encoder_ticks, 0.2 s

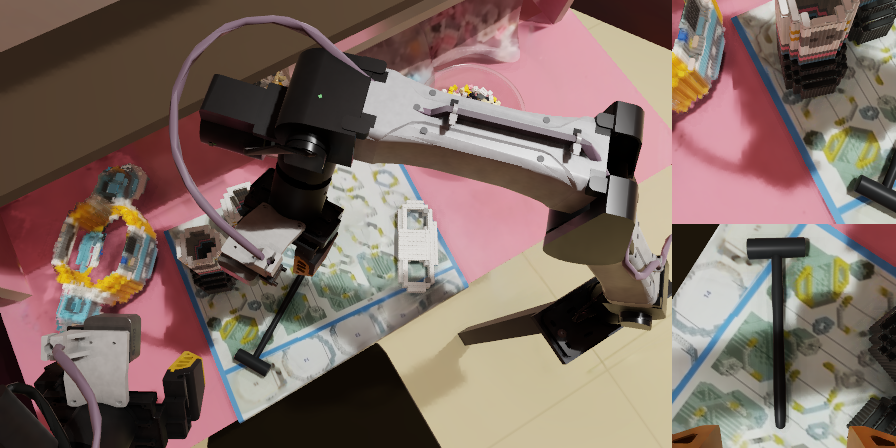R joints 45 129 130 -83 -30 -73, 264 77 171, -27 44 -86, 86 52 -1, 41. L joints 2 51 51 -56 21 27, 230 262 192, 55 -32 -77, -51 -86 0, 86. Camera 123 84 728, 25 -14 -96, -50 -87 0
2564,3515,3528,1102,1711,1215,41,2074,2624,2624,1412,2285,2353,86

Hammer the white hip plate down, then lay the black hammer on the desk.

2576,3522,3518,1109,1726,1213,40,2074,2624,2624,1412,2285,2353,87
